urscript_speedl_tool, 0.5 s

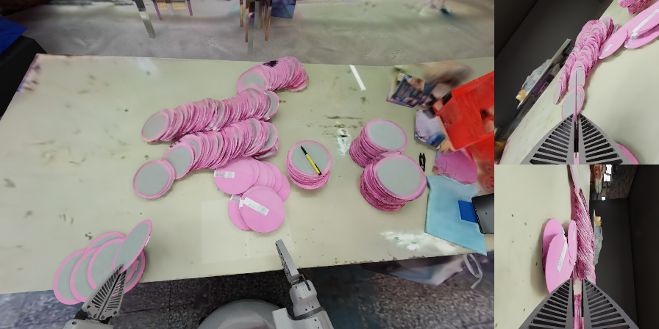R 117 669 48, -30 21 93, -6 -98 20, 12. L -338 625 -20, 10 31 94, 60 74 -31, 2. Base. Camera 777, 2 89 45, 100 -2 0

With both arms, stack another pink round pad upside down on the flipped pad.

speedl(in_tool([-0.002, 0.001, -0.001, 0.00, 0.00, -0.01]), a=5) # right
rq_move(229) # right
speedl(in_tool([-0.242, 0.023, -0.089, 0.11, -0.03, 1.22]), a=5) # left
rq_move(255) # left
set_base([0.000, 0.000, 0.000])
